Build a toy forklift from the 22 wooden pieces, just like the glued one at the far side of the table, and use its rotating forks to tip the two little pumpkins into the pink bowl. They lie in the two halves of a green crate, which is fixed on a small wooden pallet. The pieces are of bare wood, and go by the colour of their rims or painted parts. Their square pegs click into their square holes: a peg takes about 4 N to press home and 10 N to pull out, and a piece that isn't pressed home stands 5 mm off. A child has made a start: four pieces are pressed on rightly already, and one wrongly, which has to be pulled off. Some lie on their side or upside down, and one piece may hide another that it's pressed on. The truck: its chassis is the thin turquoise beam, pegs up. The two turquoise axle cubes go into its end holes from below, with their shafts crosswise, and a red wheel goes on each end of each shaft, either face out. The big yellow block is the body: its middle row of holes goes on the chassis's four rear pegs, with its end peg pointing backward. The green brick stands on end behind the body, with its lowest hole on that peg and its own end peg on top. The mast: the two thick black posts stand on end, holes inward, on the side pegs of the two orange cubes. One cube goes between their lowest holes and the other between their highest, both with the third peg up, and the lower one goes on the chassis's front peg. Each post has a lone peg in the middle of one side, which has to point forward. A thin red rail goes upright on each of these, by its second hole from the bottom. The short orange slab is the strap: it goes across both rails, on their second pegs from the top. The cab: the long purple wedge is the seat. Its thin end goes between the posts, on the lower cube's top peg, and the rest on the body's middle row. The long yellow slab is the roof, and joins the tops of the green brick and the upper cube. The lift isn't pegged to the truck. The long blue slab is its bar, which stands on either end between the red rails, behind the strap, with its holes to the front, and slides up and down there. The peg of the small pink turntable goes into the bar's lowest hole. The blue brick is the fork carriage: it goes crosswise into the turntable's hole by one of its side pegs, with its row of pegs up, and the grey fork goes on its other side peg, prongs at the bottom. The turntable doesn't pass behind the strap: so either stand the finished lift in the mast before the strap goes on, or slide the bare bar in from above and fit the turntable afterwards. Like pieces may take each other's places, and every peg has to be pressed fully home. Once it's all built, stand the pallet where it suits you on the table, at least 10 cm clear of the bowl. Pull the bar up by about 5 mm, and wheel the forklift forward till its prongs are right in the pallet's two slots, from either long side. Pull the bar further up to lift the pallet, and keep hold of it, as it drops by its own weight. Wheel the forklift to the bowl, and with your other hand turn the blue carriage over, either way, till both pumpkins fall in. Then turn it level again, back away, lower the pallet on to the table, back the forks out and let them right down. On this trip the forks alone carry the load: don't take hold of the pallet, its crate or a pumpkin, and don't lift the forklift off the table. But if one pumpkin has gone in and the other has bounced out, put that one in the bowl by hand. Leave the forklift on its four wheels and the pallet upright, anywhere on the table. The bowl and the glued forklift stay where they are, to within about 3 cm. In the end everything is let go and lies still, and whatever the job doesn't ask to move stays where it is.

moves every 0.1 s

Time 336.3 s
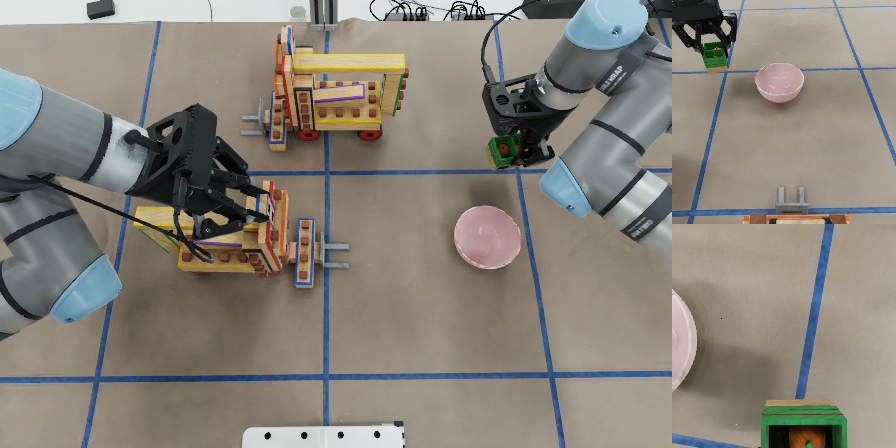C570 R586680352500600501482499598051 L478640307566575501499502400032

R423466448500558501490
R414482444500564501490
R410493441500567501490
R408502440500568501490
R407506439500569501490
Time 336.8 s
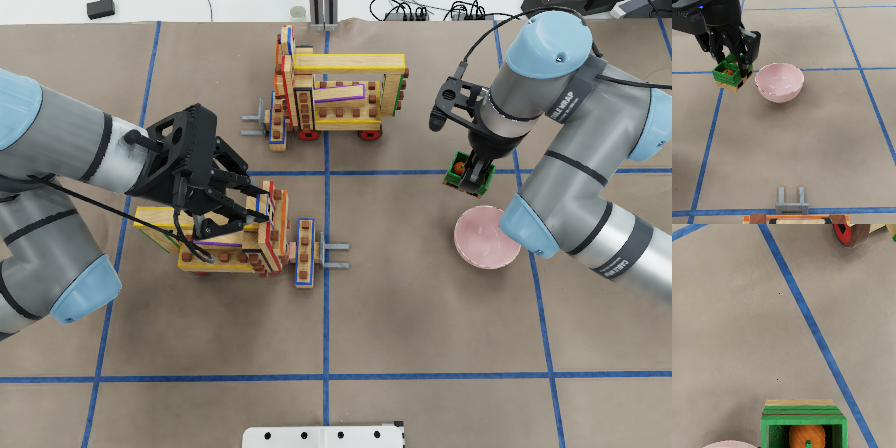C570 R560673334501600501550499587051 L478640307566575501499502400032

R407513439500569501490
R406518439500570501490
R408531440500568501490
R410541441500567501490
R422546449500558500490
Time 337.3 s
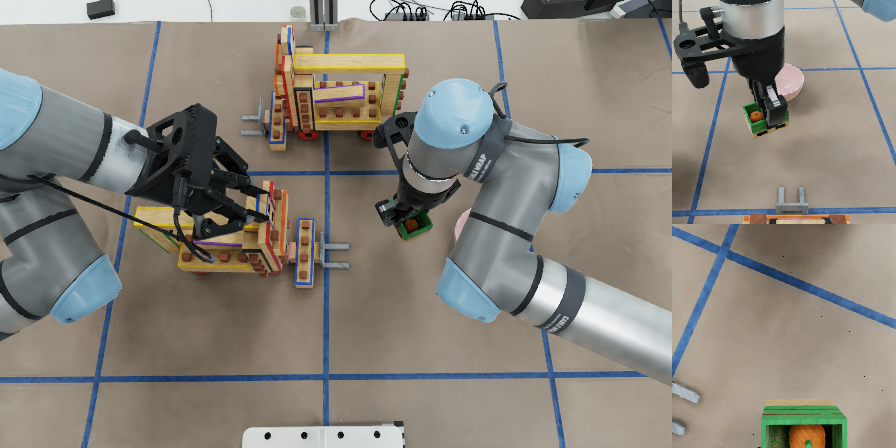C570 R533680316500600500594499534051 L478640307566575501499502400032

R434547457500548500490
R454537470500534500490
R469526480500522501490
R482516489500512501490
R490509494500506501490
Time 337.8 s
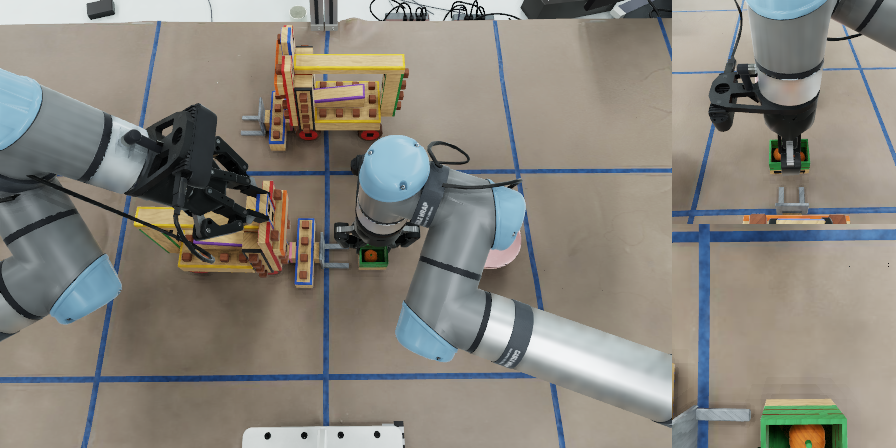C570 R520690307500600500600500499051 L478640307566575501499502400032

R494504498
R496502499
R497501500
R498500500
hold
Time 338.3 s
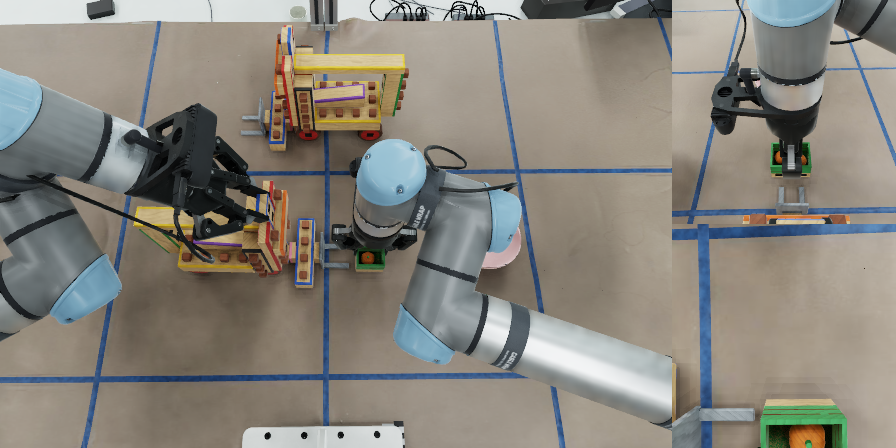C570 R519691307500600500600500498051 L478640307566575501499502400032

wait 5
R500502500
R500503500
R501507500
R501511500
R501513500
R501514499
